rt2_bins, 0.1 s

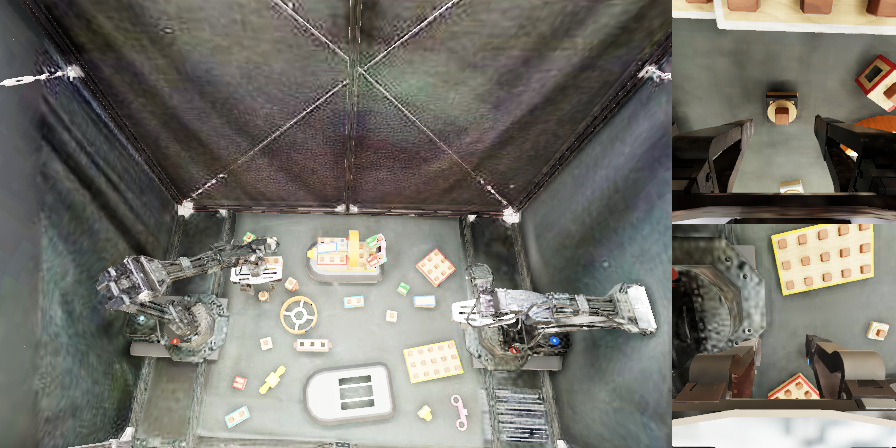R 2 -335 198, 0 0 -100, -1 100 0, 40. L 117 269 47, -17 -2 -98, 8 -100 0, 53. Camera -219 19 1228, 44 2 -90, 3 -100 0

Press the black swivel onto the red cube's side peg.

0 128 128 128 128 128 128 60 128 128 126 128 128 128 0
